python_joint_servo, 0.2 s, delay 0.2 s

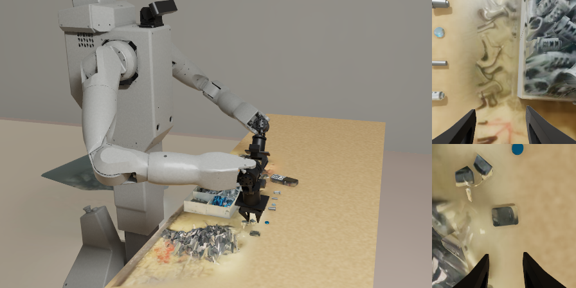R joints -33 -46 41 83 15 -20 80, 601 -275 83, -1 32 -95, 100 -2 -1, 32. L joints 29 50 -53 -102 8 34 54, 496 115 79, 4 -53 -84, -100 -9 0, 47. Camera 973 -1651 874, -33 88 -34, 94 35 0
right.servo_j([-0.573, -0.798, 0.714, 1.440, 0.263, -0.351, 1.389])
right.gripper.move(0.032)
left.servo_j([0.512, 0.867, -0.929, -1.786, 0.147, 0.590, 0.950])
left.gripper.move(0.047)

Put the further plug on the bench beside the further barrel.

right.gripper.move(0.033)
left.servo_j([0.378, 0.971, -0.888, -1.946, 0.166, 0.606, 0.872])
left.gripper.move(0.046)
